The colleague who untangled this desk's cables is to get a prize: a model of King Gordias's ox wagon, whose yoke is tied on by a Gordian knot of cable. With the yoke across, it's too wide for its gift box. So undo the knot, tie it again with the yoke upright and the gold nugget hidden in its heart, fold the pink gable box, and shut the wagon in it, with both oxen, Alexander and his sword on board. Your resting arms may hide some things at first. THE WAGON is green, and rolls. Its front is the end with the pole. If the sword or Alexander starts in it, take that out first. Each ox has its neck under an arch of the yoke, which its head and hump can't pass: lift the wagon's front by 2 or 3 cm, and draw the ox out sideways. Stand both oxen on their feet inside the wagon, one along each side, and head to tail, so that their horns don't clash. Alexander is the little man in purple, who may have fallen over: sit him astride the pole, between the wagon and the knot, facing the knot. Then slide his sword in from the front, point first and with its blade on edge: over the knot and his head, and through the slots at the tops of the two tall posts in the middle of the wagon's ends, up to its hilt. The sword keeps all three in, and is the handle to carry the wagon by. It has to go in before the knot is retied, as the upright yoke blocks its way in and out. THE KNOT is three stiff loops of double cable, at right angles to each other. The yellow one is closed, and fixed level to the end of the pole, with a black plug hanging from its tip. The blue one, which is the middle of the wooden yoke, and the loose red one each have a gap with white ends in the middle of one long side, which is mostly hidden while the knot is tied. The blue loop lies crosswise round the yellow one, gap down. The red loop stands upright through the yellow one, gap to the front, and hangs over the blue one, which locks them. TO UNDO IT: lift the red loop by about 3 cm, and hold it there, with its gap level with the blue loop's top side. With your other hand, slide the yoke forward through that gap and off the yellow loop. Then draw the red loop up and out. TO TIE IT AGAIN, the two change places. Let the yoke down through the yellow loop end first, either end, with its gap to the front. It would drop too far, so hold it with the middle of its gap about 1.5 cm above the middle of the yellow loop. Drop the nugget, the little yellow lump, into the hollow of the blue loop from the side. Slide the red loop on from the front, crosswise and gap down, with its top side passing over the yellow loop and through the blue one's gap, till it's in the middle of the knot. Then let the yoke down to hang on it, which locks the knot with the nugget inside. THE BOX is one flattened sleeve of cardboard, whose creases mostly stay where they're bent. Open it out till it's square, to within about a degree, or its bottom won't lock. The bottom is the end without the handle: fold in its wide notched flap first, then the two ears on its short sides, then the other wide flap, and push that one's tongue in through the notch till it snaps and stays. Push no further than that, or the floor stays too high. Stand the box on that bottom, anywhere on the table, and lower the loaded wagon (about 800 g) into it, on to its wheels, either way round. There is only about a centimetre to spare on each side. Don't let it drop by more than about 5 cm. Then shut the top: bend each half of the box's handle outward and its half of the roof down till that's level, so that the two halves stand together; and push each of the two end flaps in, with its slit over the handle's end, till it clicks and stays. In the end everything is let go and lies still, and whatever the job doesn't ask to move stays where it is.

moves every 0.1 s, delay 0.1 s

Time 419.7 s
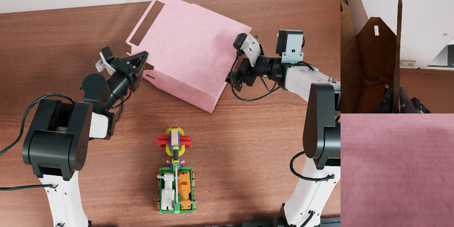C571 R537709363423550540547502588096 L482694362560502580501400502002

R500507499
R500507499
R500507499
R500507499
R500507499
R501506499
R501505499
R501504499
R501504499
R501504499
R501504499
R501504499
R501503499
R501503499
R501503499
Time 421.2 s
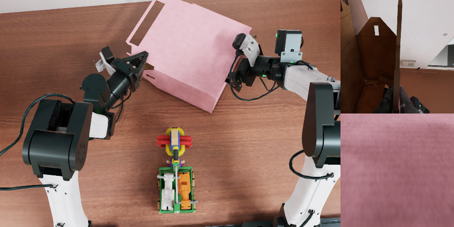C571 R537710363423551539547503588096 L482694362561502580501400502002

R501503498
R501503498
R501503498
R501503498
R501503498
R501502498
R501502498
R513500490
R525497482
R530494480
R536487476
R537480474505499502500 L495500503
R533477476506499502500 L492500505500496500498
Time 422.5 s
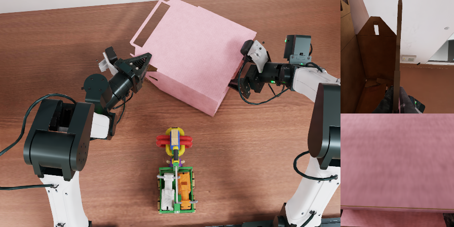C571 R546712356425555536548508587096 L484694361564502576501400502002

R533475477508498502500 L490500505500495500498
R532475477508498503500 L488500507500493500498
R533476478508498503500 L484500509500492500498
R523479484508498503500 L483500510500491500498
R519479487509498502500 L483500510500491500498
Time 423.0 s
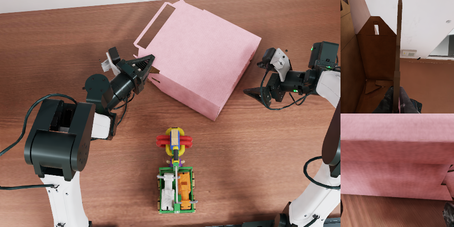C571 R557710348425555536548509587096 L486694359567502574501400502002

R517478489509498502500 L483500510500491500498
R520477489508500503500 L483500510500491500498
R519476493509500503500 L483500510500491500498
R516476495509500502500 L483500510500491500498
R514476497509500502500 L483500510500490500498
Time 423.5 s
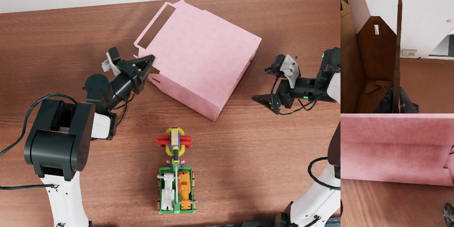C571 R562709344424555534546509588096 L486694359568502574501400502002

R514475499509501502500 L483500510500491500498
R515474499509501502500 L484500510500491500498
R516474500509501502500 L484500510500491500498
R515474501510501502500 L484500510500491500498
R512475503510501502500 L484500510500491500498
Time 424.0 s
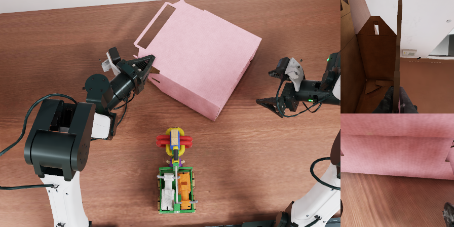C571 R564708342424555534546508589096 L486694359568502574501400502002

R510477503509502502500 L484500510500491500498
R508477503508502502500 L484500510500491500498
R508477503508502503500 L485500509500491500498
R508477502507502503500 L487500508500492500498
R508478502507502503500 L488500508500492500498
R509478503507502502500 L488500508500492500498
R509478503507502502500 L488500508500492500498
R509478503507502502500 L488500508500492500498
R509478503507502502500 L488500508500492500498
R509478503507502503500 L488500508500493500498
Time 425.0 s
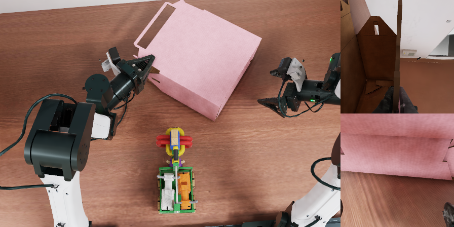C571 R565708342424555534545507589096 L486694360567502574501400502002

R507481503507502502500 L490500507500494500498
R504485502506501502500 L492500505500496500498
R504486501505501502500 L493500504500496500498
R504487500504501502500 L494500503500497500498
R504487500504501502500 L494500503
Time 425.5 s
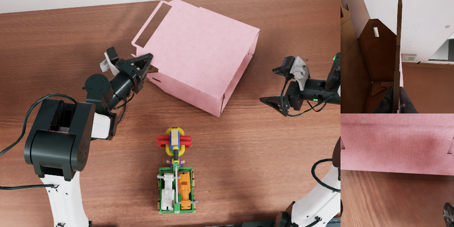C571 R565706342424554536546506589096 L485694361564502577501400502002

R504487501504501502500 L495500503
R504487501505501502500 L495499502
R504487501505501502500 L495499502
R504487501504501502500 L495499502
R504488501504502502500 L495499502
R505487501504502502500 L495500502
R504488500503502502500 L495499502
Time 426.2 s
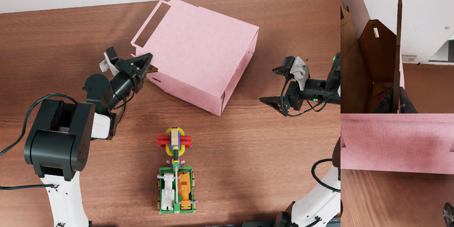C571 R565706342424553536546505589096 L484694361564502577501400502002

R504488500504501502500 L497499501
R504488500504501502500 L498499501
R504488500504501502500
R504488501504502502500
R504488501504502502500
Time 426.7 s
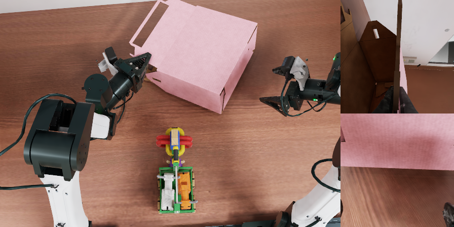C571 R565706342424553536546505589096 L484694361563502578501400502002

R504488500503502502500
R504488500504501502500 L487494493503498506498
R504488500504501502500 L475489486506496512498
R504488500504501502500 L475486484507496513498
R504488500504502502500 L476480482510498516498
R504488501504502502500 L477475480512499518498
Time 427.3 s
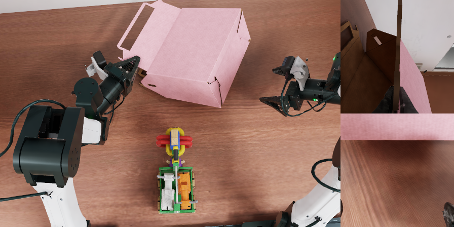C571 R565706342424553536546505589096 L474695358555508583512401502002

R504488500503502502500 L483473482512501516498
R504488500503501502500 L483469481514502518498
R504488500503501502500 L482465479516502521498
R505488501504501502500 L477462477517501524498
R505488501504502502500 L477460478518501526498
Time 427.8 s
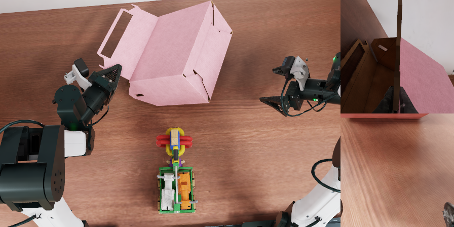C571 R565706342424553536545505589096 L461693351546517587535406499002

R505488501504502502500 L479461479518502527498
R505488501504502502500 L480462479518502528498
R504488500504502502500 L481463479518502528498
R504488500504501502500 L481464479517502529498
R504488500503501502500 L481466479516502529498
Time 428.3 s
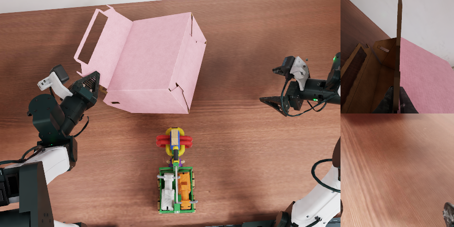C571 R565705342424553536545505589096 L449687342536521591563423493002

R504489500503502502500 L482467479515502530498
R505488501504502502500 L482468479515501530498
R504489500503502502500 L482469479514501530498
R504489500503501502500 L480471479514500530498
R504489500503502502500 L479471480513500530498
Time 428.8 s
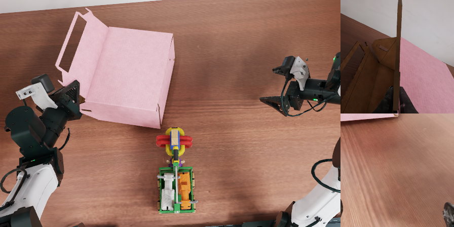C571 R565705342424553536545505589096 L437683333525525594585448491002

R504489501504502502500 L479471480512500531498
R504489500503502502500 L479470480512500531498
R504489500503502502500 L477471481512501532498
R504489499503501502500 L477472481511501532498
R504489500503501502500 L476473480510501532498
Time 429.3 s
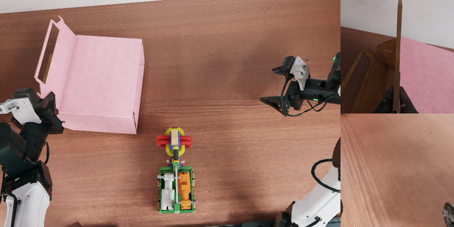C571 R565705342424553536545505589096 L422681325507528596598480499002

R504489500504502502500 L476473479510501532498
R505488501504502502500 L488474487509504524498
R504489500503502502500 L489475487507504521498
R504489499503502502500 L486475485507504519498
R504489499503501502500 L483473485507503518498
